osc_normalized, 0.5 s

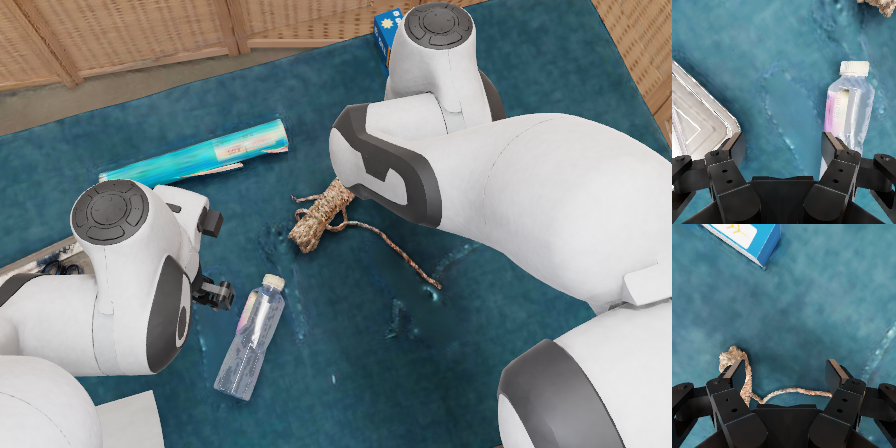R 547 -191 106, 0 0 -100, -76 -65 0, 71. L 420 147 112, 0 -1 -100, -48 -88 1, 68. Camera 169 3 995, 33 -8 -94, -23 -97 0

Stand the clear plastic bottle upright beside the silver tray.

[0.000, 0.000, 0.000, 0.000, 0.000, 0.000, -0.68, -0.046, -0.302, 0.002, 0.133, 0.287, -0.050, -0.94]
